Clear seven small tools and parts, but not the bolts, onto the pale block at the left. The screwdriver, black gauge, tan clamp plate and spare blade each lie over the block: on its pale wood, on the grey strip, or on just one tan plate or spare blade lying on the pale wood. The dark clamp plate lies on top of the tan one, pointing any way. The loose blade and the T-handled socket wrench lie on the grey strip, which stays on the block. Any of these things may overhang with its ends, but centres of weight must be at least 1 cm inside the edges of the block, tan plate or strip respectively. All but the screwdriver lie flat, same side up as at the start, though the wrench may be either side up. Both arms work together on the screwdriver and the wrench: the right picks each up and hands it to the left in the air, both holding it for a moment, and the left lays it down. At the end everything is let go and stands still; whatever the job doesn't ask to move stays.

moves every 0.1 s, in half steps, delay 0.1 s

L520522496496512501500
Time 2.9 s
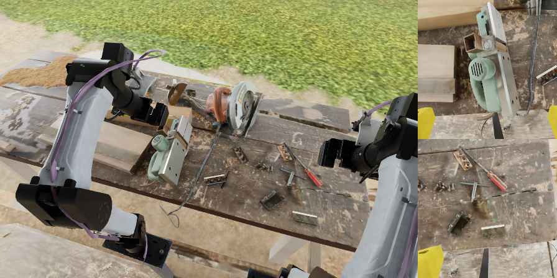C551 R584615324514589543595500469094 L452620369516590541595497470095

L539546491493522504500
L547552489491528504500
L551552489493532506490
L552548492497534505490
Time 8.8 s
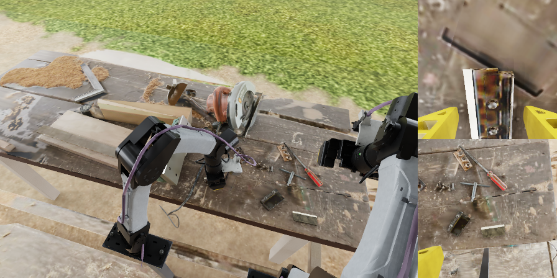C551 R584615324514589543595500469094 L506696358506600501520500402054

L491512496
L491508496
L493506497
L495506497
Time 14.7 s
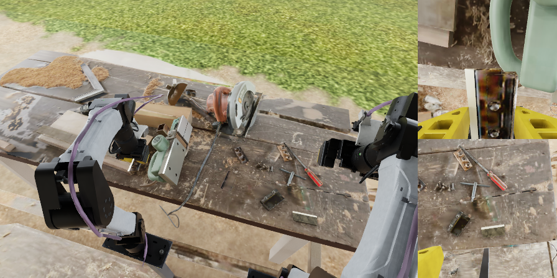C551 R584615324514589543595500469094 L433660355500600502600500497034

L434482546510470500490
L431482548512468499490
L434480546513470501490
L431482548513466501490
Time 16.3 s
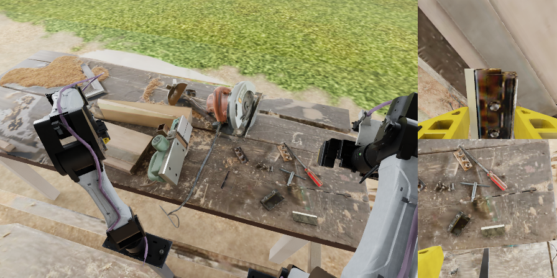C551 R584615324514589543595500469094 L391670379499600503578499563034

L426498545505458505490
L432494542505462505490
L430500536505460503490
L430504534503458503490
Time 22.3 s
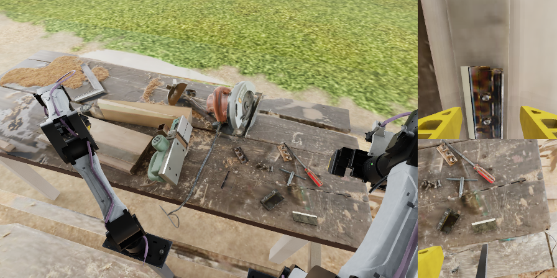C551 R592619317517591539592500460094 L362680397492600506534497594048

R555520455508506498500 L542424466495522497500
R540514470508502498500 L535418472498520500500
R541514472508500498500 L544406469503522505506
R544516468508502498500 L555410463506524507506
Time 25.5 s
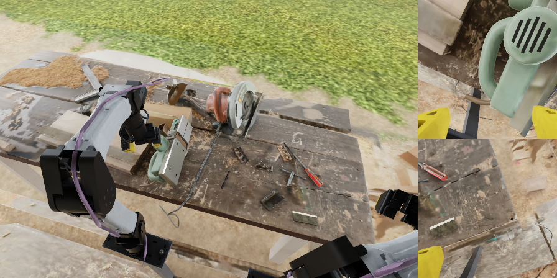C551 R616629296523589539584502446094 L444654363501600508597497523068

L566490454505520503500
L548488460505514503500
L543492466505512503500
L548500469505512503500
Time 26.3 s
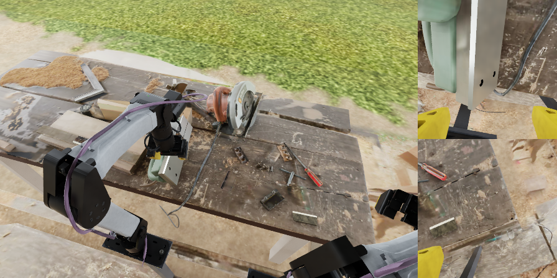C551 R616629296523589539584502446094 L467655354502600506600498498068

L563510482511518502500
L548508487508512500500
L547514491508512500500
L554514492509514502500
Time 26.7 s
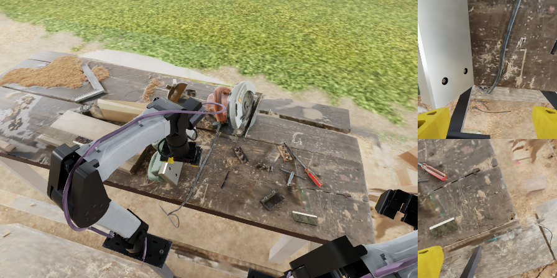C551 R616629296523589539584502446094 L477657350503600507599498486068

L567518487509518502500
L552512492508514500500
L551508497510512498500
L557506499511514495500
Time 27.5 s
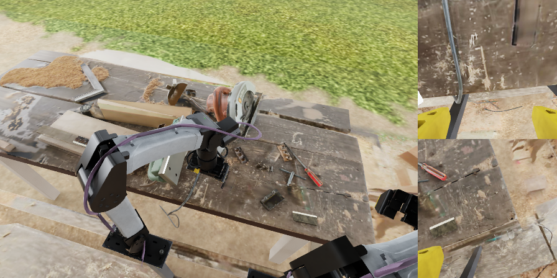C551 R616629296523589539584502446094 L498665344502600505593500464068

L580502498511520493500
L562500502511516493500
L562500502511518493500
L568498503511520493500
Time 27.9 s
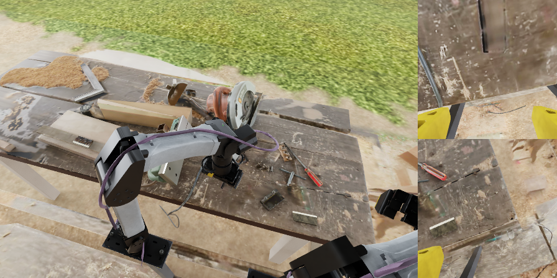C551 R616629296523589539584502446094 L509669342503600505589500454068

L584502499511524493500
L566500501509520494500
L562500502509520494500
L566498501509522494500
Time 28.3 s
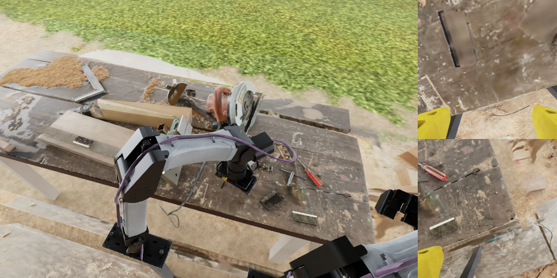C551 R616629296523589539584502446094 L521672340504600506583499444068

L582502498508526492500
L565500498509522494500
L563500498507522494500
L567500499507524494500
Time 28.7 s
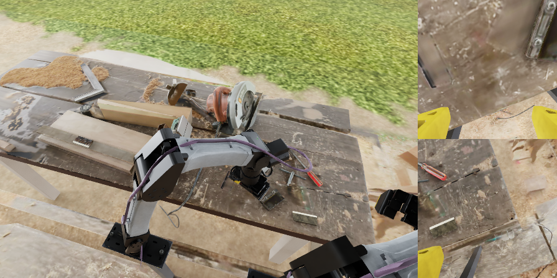C551 R616629296523589539584502445094 L532675338506600506576499435068

L577500497506526492500
L563502496505522495500
L551498497505518495500
L543494500505516495500
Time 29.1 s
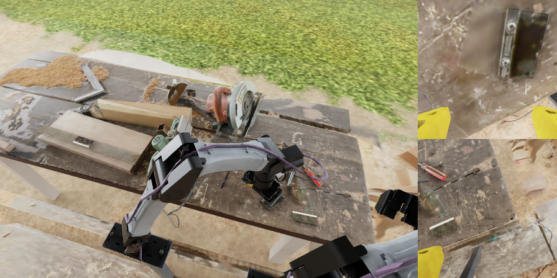C551 R616629296523589539584502445094 L544679336508600506567499426068

L539490501503514495500
L533492501503514497500
L525492501503512497500
L516490500502510498500
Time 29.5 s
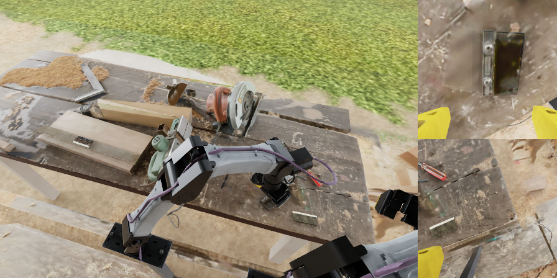C551 R616629296523589539584502445094 L550680336510599506563499422068

L515488501502508498500
L517488502502508498500
L517488502503508497500
L515490501503508497500
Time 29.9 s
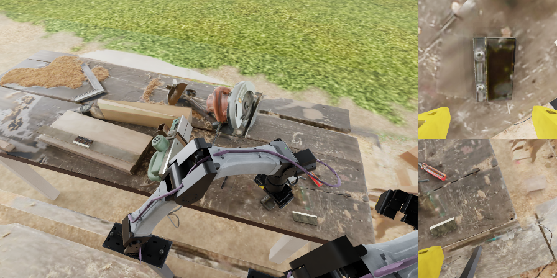C551 R616629296523589539584502445094 L553681335510599506559499420068

L506488501
L503486503
L501484506
L501484506
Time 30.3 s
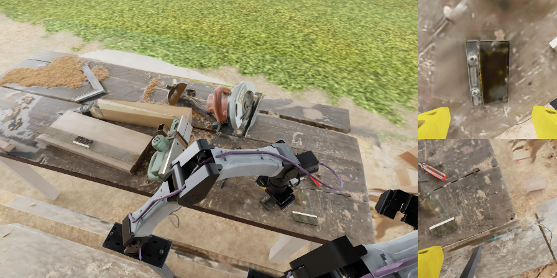C551 R616629296523589539584502445094 L554682334510599505558499418068

L502484508
L501484506
L501484506
L499486506
L499486506
L499486506
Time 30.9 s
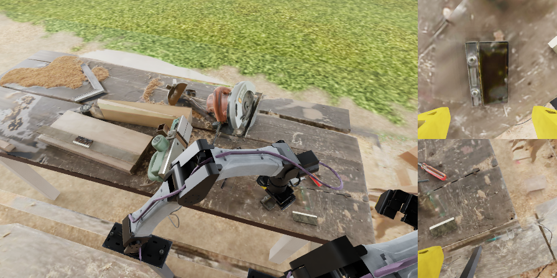C551 R616629296523589539584502445094 L554681334510599506557499418068

L499488504
L501488504
L501488504
L501488504
L500490502
L500490500
L500492500
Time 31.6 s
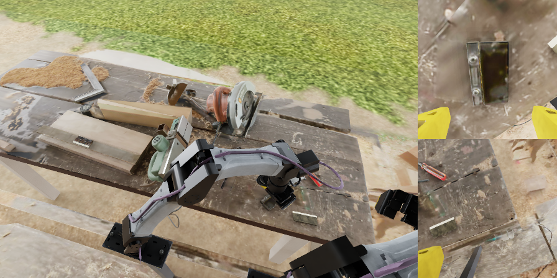C551 R616629296523589539584502445094 L554681334510599506557499418068

hold
hold
L500506500
L500506500
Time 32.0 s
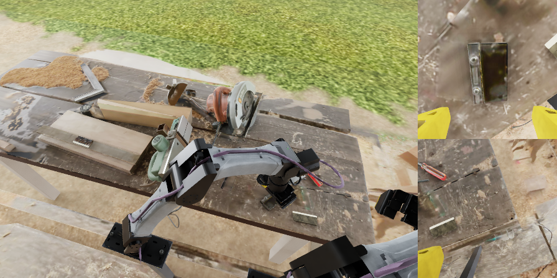C551 R616629296523589539584502445094 L554679335511599507557499418068

L500506500
L500506500
L500504500
L500504500
L500504500
L500504500
L505528505500498500500
L510548510502496500500
L513562513
L509564510
L504570509500498502500
L500566508
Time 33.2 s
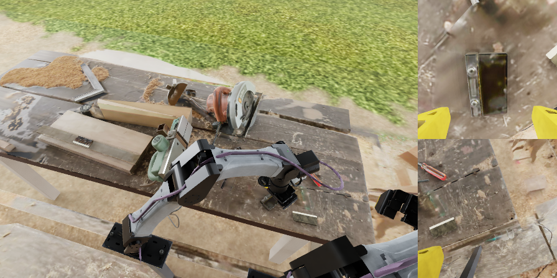C551 R616629296523589539584502445094 L557684336514599508557499418068

L500562508
L502554508
L500550508
L495552507
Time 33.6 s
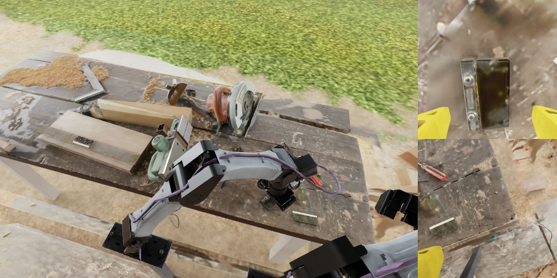C551 R616629296523589539584502445094 L558687336515599508557498418068

L494554508499498506500
L493556506497498507500
L491554506497498507500
L491546506497498507500
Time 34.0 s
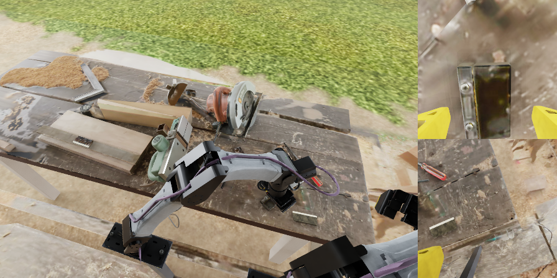C551 R616629296523589539584502445094 L558690336515598509557499418068

L489540505499498504500
L491536504
L491534504499498504500
L491528504
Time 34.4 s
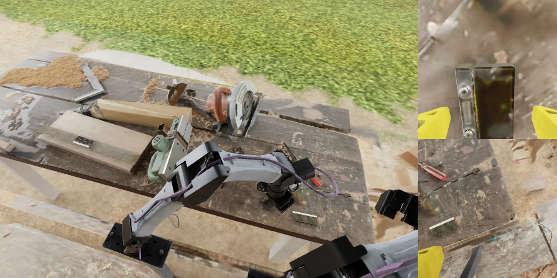C551 R616629296523589539584502445094 L558692336515599509557499418068

L493528504
L491526504499498504500
L493522504
L496512501
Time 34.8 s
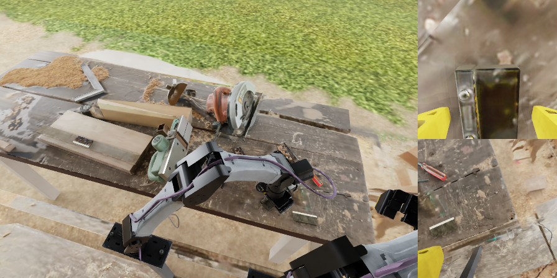C551 R616629296523589539584502445094 L557694337514599508557499418068

L498504500
hold
hold
L500498498498500500460
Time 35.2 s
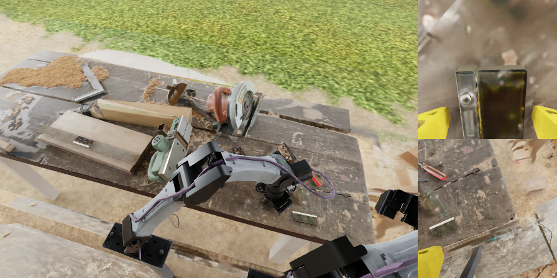C551 R616629296523589539584502445094 L557696337513599508558499418068

L500498498498500500460
L500498498500500500460
L500498498500500502460
L500498498500500502460
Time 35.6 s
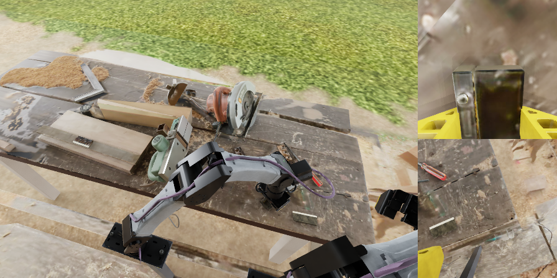C551 R616629296523589539584502445094 L557695337513599508558499418043

L500498500500500502460
hold
hold
hold
hold
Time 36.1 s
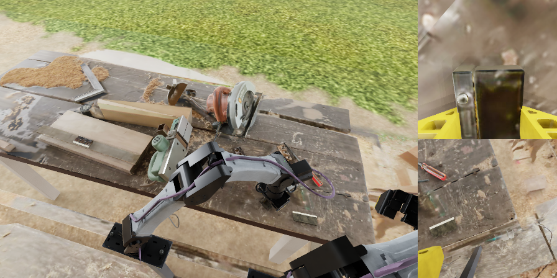C551 R616629296523589539584502445094 L557695337513599508558499418043

hold
hold
hold
L500470498
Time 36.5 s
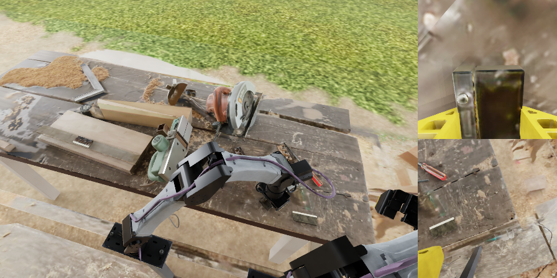C551 R616629296523589539584502445094 L556695337512599508558500418043

L497440497
L499436496
L486420503501490496490
L471406507501478494490
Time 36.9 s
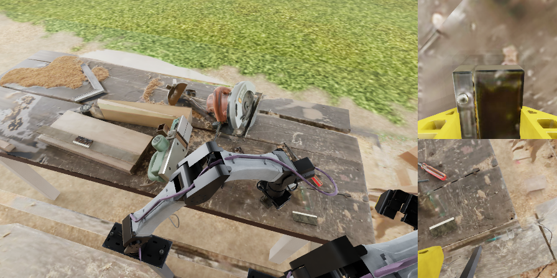C551 R616629296523589539584502445094 L556692337510599508558501419043

L465394510500472492490
L451388517502468491490
L438398526502466491490
L425412529503464493490
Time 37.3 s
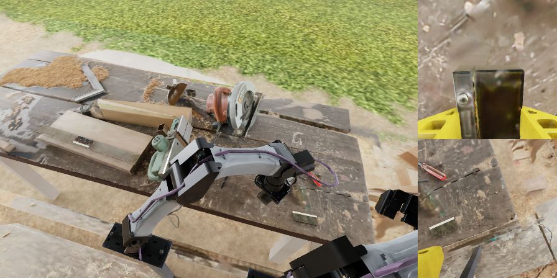C551 R616629296523589539584502445094 L551681338509599509567500426043

L435436521501472496490
L431446520502472498490
L429450520502470498490
L415446525501466496490
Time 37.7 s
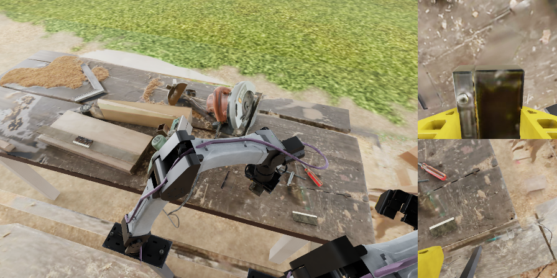C551 R616629296523589539584502445094 L541674342508599511578500437043

L433448523503472495490
L432446524503472493490
L427452523503472495490
L413454524501468496490
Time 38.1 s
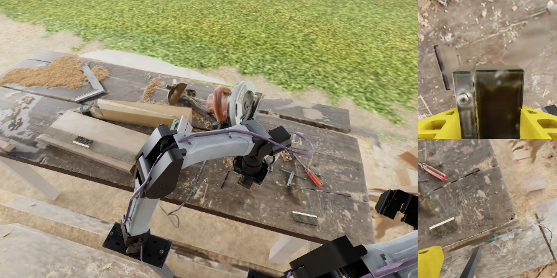C551 R616629296523589539584502445094 L531668346506599512586501450043

L431458522503474495490
L429458520503474495490
L424460519503472495490
L413462522501468496490
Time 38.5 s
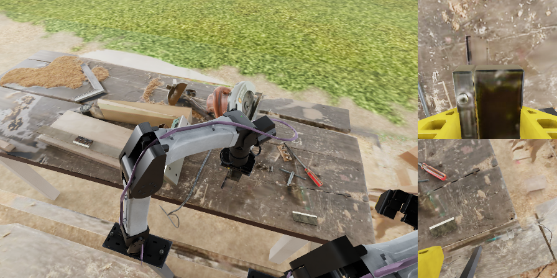C551 R616629296523589539584502445094 L520664350505599513593500463043

L429464520503474495490
L428464518503474497490
L424468517502474498490
L413468522502470498490
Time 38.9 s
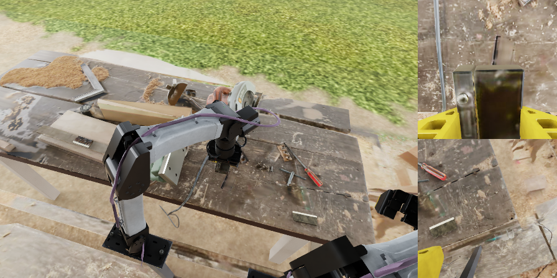C551 R616629296523589539584502445094 L510660354504599514597500477043

L426470517502476498490
L427470514503476497490
L425472515502474498490
L412472520502470498490
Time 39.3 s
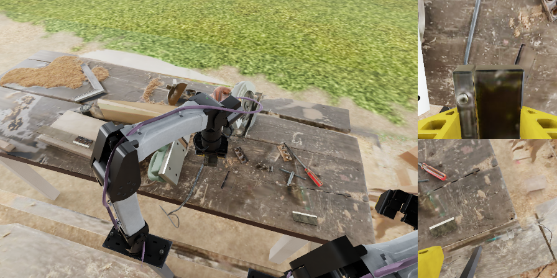C551 R616629296523589539584502445094 L497656359502599514600500493043

L425474515502476498490
L427476512502476498490
L425478513502476498490
L416476519502472498490
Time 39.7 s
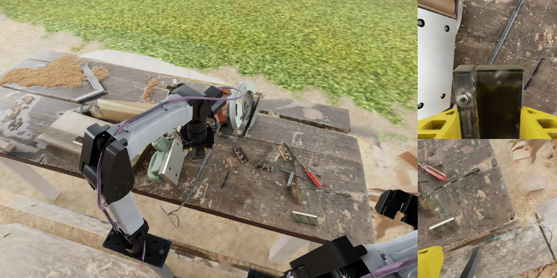C551 R616629296523589539584502445094 L487653364500599515600499506043

L429480514502476498490
L433480513502478498490
L432478515503478497490
L421474524505472497490
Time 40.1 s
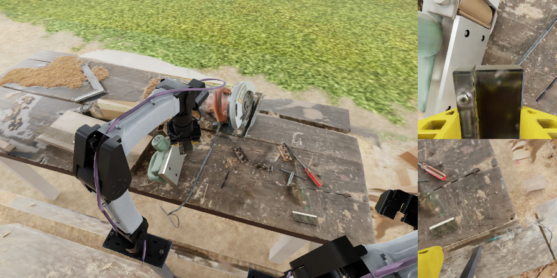C551 R616629296523589539584502445094 L474652368496599513597501523043

L437474518505478497490
R499514513502490500500 L439472522507480496490
R496530528503482497500 L438474526507478496490
R493542543507476496500 L426478533505474497490
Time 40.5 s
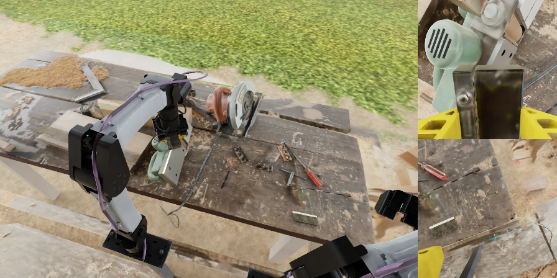C551 R615632296522590539585503447094 L463651373495599513593500537043

R497528542509478494500 L440482526505480497490
R500520547512474491491 L443492529504482499490
R502520553514472489491 L442500532502480500490
R497532560514468491494 L431500540502476500490
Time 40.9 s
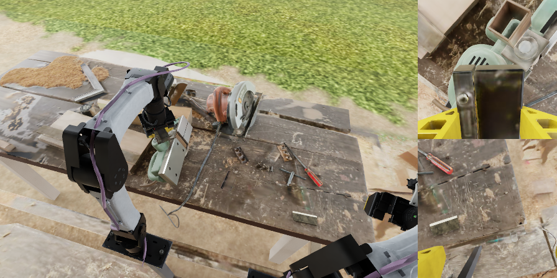C551 R614638301517589542589504455089 L453650377493599513587500549043

R499524549513474493500 L442498532504480499490
R501524551515474493487 L444504533504480499490
R502528555515472493488 L443508538506478499490
R496538562515466493494 L433514550506472499490
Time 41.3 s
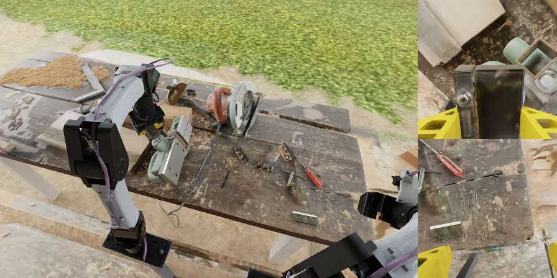C551 R613644307513587547595504468074 L442652382491599510579501561043

R499528551513472493500 L446510541506476499490
R499526551515472493488 L452518544508476498490
R500526553515472493488 L455526545508476500490
R493536561515468495493 L446536553508470500490
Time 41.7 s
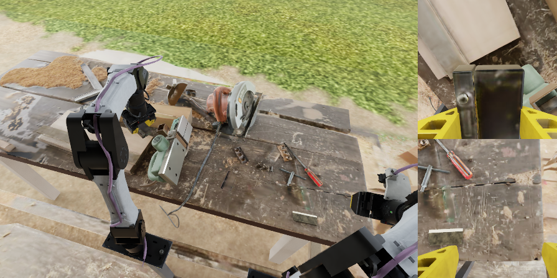C551 R612650313508586551598503479066 L434656387491599508571501570043

R495528550514474497500 L455530545508474500490
R495526550516472496487 L461536544511474502490
R495526552516472496487 L467542544511472502490
R491536559516466496493 L464556549511468502490
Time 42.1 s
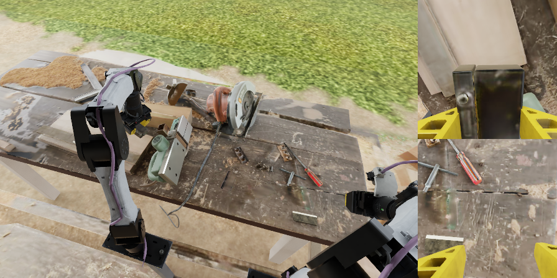C551 R612657319501584555600504493050 L428664393490599507560501580043

R491530549514472497500 L468548540509474502490
R491530551516472498495 L472552537509472502490
R490532556518470498495 L473552537511470502490
R487540562516466500500 L471564535509468502490
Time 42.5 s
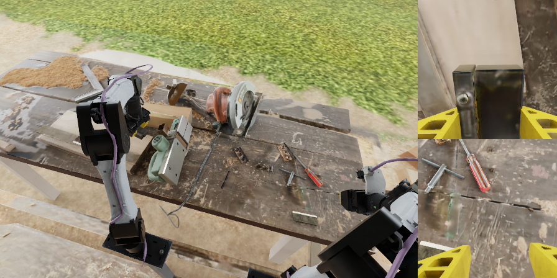C551 R611663325494582557600504505047 L424673398489599506550501587043

R482548568516462500500 L473568527507470503490
R484544565518462500500 L478558519505476503490
R487534562518464498500 L484544512505482503490
R495512548518474498500 L487528507504488501490
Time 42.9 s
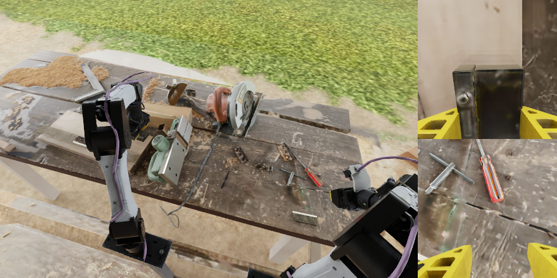C551 R608674333481580557597507523046 L422684402487599506538500593043

R498502546518478496500 L488522501504492501490
R500498543518480496500 L489518498
R498502544516480498500 L491516496
R496506538513482501500 L493514497
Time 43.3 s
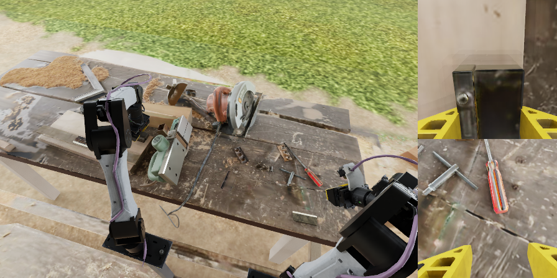C551 R608677337477578558595504532046 L421686402487599506535499594043

R495502534513484501500 L493514495
R494498530513486501500 L492516494
R494498530511486502500 L492516494
R494500530511486502500 L492516494
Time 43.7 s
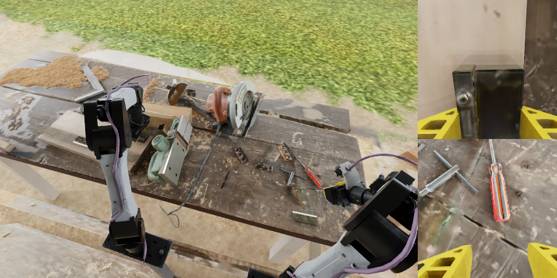C551 R608680340473577558593504537046 L421687403487599507535498594043

R496500528511488502500 L492514494
R493496522509490502500 L492512494
R496492517509494502500 L494510491
R496488517509494502500 L494510491
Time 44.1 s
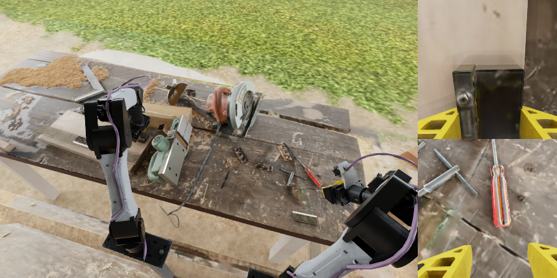C551 R608681341471576558591504540046 L421687403487599507535498594043

R495488515507496503500 L494510491
R497488515507496503500 L494508491
R497490515507496503500 L494506493
R497492513507496503500 L495502497
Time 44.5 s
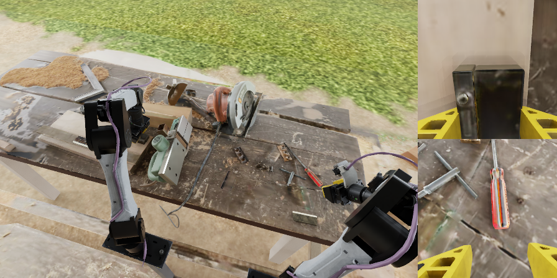C551 R608681342471575559591503541046 L421688402487599507535498594043

R495496505 L495502497
R497498503 L495502497
L495502497
L497502497
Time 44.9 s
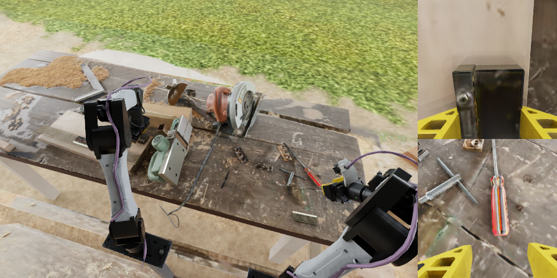C551 R608680343469574560590503542046 L421688403487599507535498594043

L497502497
L497502497
L497502497
L497502497
